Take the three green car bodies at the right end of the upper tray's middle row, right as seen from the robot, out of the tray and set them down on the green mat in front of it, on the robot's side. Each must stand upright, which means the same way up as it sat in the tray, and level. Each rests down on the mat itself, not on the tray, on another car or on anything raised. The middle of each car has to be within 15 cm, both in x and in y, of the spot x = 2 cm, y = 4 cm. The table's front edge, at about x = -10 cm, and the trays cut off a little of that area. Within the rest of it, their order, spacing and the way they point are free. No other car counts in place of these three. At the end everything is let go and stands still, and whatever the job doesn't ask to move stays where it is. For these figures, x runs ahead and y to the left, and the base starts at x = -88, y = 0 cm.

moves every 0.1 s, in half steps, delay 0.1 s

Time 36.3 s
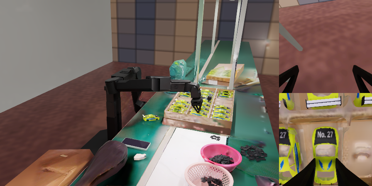C520 R606685652520598492460500408035e520624653 L610766768582553478466512407099e503743816

R474362505495494491490
R444414515496488495490
R428470512499486496490
R416500514500484500490
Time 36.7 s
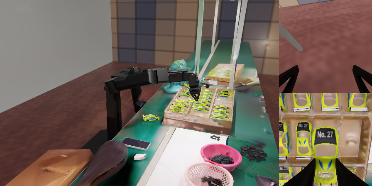C520 R602666656524597491465500406035e514614653 L610766768582553478467512407099e503743816

R439500514500488500490
R442482522499486498490
R436480524499484496490
R420484521501484497490
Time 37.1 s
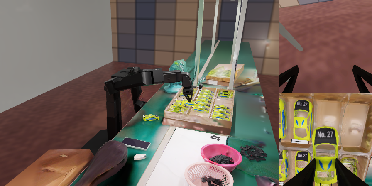C520 R590668661523597494474500403035e505612645 L610766768582553478467512407099e503743816

R440486512501490497490
R442486515499488496490
R435486520499486496490
R419484524499482496490
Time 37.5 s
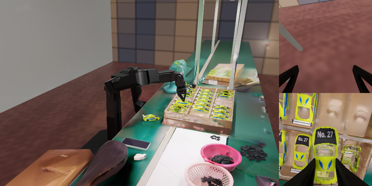C520 R579669665523597496482500402035e498611640 L610766768582553478467512407099e503743816

R443484513500488496490
R442488515501488497490
R435490520499488496490
R419488524499484496490
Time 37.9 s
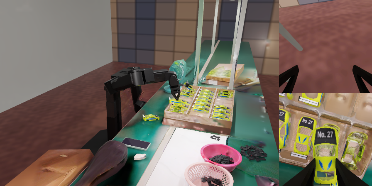C520 R568669669523597498491500400035e490610635 L610766768582553478466512407099e503743816

R442486515500488496490e454504474
R444488515500490496490e459508475
R435494520500488496490
R421500523499484496490
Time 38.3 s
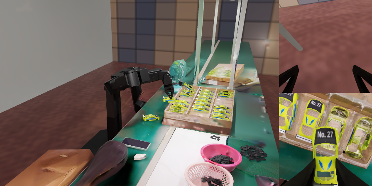C520 R557668674524597501499501400035e484610632 L610766768582553478466512407099e503743816

R441494514499488496490
R444488515499488496490
R435492520499486496490
R421496523499484496490
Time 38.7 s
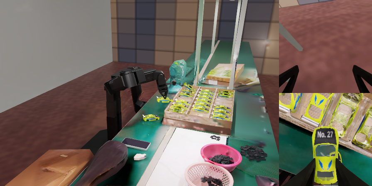C520 R546669679523597502508501400035e478611629 L610766768582553478466512407099e503743816

R442494515500490496490e463514482
R453514511500490494490e475524479
R454538513500488496490
R439562514498486501490
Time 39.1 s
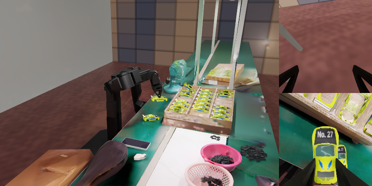C520 R536671683525597505516501401035e474613626 L610766768582553478466512407099e503743816

R458538507498492501490
R476546498
R491562493499498498490e511546483
R486580492e516556481
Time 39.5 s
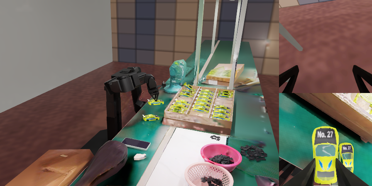C520 R532679686526596505522500402035e475617625 L610766768582553478466512407099e503743816

R481564494
R488544492500498500490
R492540490
R488544490
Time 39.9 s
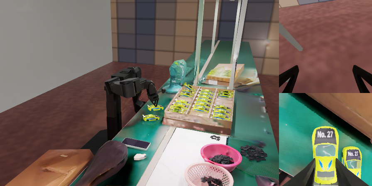C520 R531690686525597506523500403035e479624623 L610766768582553478466512407099e503743816

R488536492
R493526492
R493522492498498501490
R491520493
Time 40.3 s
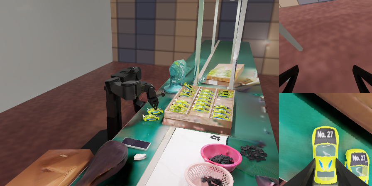C520 R531696686524597507524501403035e481628622 L610766768582553478466512407099e503743816

R493520492
R493520494
R493520494
R493512494
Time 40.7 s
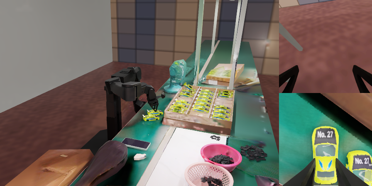C520 R530699686524597507524501403035e482629622 L610766768582553478466512407099e503743816

R493508494
R493506494
R493506494
R493506494
R493506494
R493506494
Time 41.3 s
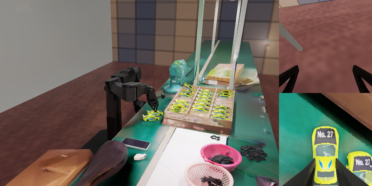C520 R530700686524597507525500403035e482630622 L610766768582553478466512407099e503743816

R493506494
R493506494
R494506496
R494506496
R494506496
R494506496
R494506496
R494506496500500500514
R494506496500500500514
R494506496501502502513
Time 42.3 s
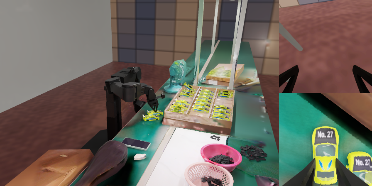C520 R530700685525597507525500403040e481630622 L610766768582553478466512407099e503743816

hold
R503496501
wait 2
R500454500500502500500
R502410499500504500500
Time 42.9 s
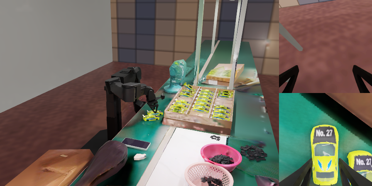C520 R529701685522597507524501403048e480629622 L610766768582553478466512407099e503743816

R521376499498506490500
R526374496498508490500
R555394492499514492500
R584406490501518491500e517460523
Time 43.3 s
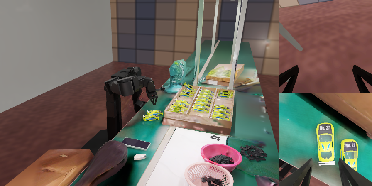C520 R529682684522597505520500402048e475621623 L610766768582553478466512407099e503743816

R593442493500518496500e545474528
R594468495500516496500
R586486495499514496500
R587496493497514499500
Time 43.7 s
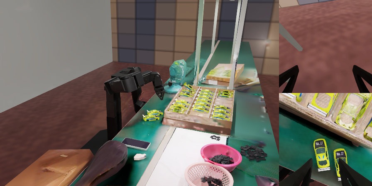C520 R544672682525597503509501400048e480617627 L610766767582553478466512407099e503743816

R583508492499514503500
R584508492498514501500
R584506492498514501500
R585506494498514501500
